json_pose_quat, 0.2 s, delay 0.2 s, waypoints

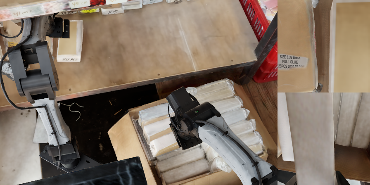R 222 29 309, 8 14 -99, -64 -75 -16, 31. L 352 616 336, 30 29 -91, 51 -85 -10, 98. Camera -119 -2 1261, 39 21 -90, 47 -88 0
{"right": {"position": [0.222, 0.029, 0.309], "rotation": [0.079, -0.936, 0.342, -0.012], "gripper": 0.031}, "left": {"position": [0.352, 0.616, 0.336], "rotation": [0.103, -0.944, -0.252, -0.188], "gripper": 0.098}}

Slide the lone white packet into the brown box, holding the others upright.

{"right": {"position": [0.207, 0.002, 0.298], "rotation": [0.012, -0.936, 0.352, -0.012], "gripper": 0.010}, "left": {"position": [0.324, 0.663, 0.309], "rotation": [0.129, -0.943, -0.277, -0.134]}}
